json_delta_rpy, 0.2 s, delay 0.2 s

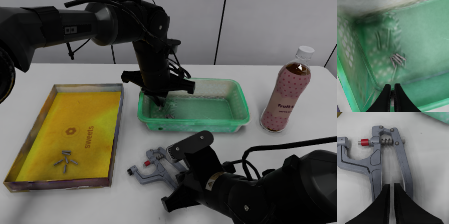R 260 -30 30, 58 37 -72, 53 -85 0, 3. L 437 17 88, 24 -11 -97, -30 -95 4, 3. Camera 15 2 445, 73 0 -68, 1 -100 1

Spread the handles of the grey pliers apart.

{"right": {"position": {"x": -0.2, "y": -0.1, "z": -5.1}}, "left": {"position": {"x": 10.6, "y": -3.9, "z": -21.7}, "rotation": {"roll": -0.2, "pitch": -0.8, "yaw": -2.7}, "grip": 0.00}}
